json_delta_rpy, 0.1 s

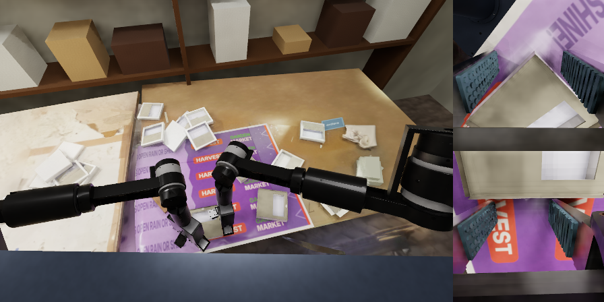R 371 10 16, 0 0 -100, 98 22 0, 53. L 306 120 22, -1 0 -100, 54 84 -1, 62. Base. Camera 113 -1 817, 59 1 -81, 1 -100 0

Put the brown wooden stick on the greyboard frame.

{"right": {"position": {"x": -4.5, "y": 1.0, "z": 2.3}, "rotation": {"roll": 0.2, "pitch": 0.5, "yaw": 0.4}, "grip": 0.64}, "left": {"position": {"x": 0.2, "y": -2.0, "z": 2.8}, "rotation": {"roll": -0.3, "pitch": 0.1, "yaw": -0.1}, "grip": 0.75}}
